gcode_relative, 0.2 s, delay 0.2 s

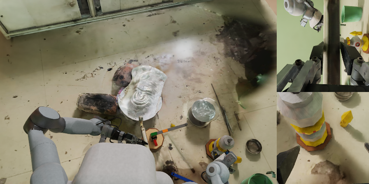R 250 -519 200, 37 -43 -82, -74 -67 2, 101. L 287 -79 280, -27 -96 0, 0 0 -100, 26. Camera -7 -37 1476, 45 1 -89, 5 -100 2

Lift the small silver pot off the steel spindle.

T1 G91 G1 X27.2 Y-14.6 Z7.8 A0.9 B0.8 C-1.7 S101.1
T2 G91 G1 X0.0 Y0.0 Z0.0 A0.0 B0.0 C0.0 S0.0
